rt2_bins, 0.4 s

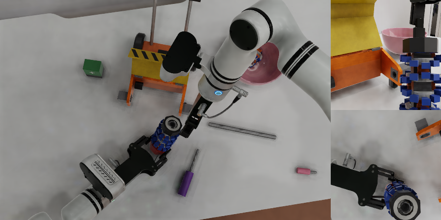R 338 -75 136, -19 28 -94, 80 -51 -31, 58. L 311 3 25, 53 -75 -39, -82 -58 0, 44. Camera 152 9 975, 25 -4 -97, -15 -99 0

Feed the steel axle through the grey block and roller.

0 121 93 112 118 118 137 177 131 129 139 133 125 126 253
